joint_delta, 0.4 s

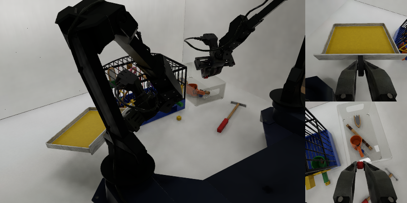R joints 18 -4 53 117 -23 -88, 340 -253 135, 56 -17 -81, -31 -95 -2, 15. L joints -74 -18 67 49 69 -137, 169 222 169, 62 39 -68, 54 -84 0, 12. Camera -485 553 668, 72 -48 -50, -56 -83 0

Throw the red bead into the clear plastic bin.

R405555416604521356485 L500500500500500500488
